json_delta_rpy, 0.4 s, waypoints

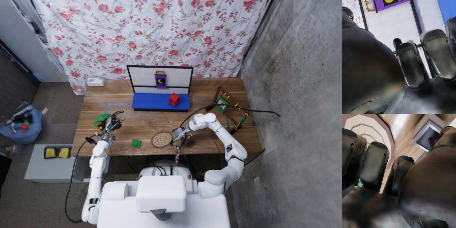R 371 -95 77, -28 -9 -96, -15 -98 13, 59, tips -4 -137 242, -4 -209 242, 9 -149 145, 31 -152 139, 49 -153 126. L 520 284 252, 42 -88 23, 84 28 -47, 71, tips -41 132 229, -42 217 227, -17 158 128, 3 162 122, 21 171 111. Camera -80 -21 1379, 48 -2 -88, -2 -100 1

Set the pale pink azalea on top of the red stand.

{"right": {"position": {"x": -9.9, "y": -6.1, "z": -37.8}, "rotation": {"roll": -0.3, "pitch": -0.1, "yaw": -0.1}, "grip": 0.65, "thumb": {"thumb_x": 0.1, "thumb_y": -0.4, "thumb_z": 0.0}, "index": {"index_x": 0.2, "index_y": 0.6, "index_z": 0.0}}, "left": {"position": {"x": 0.0, "y": 0.1, "z": 0.2}, "grip": 0.77, "thumb": {"thumb_x": 0.0, "thumb_y": 0.3, "thumb_z": 0.1}}}
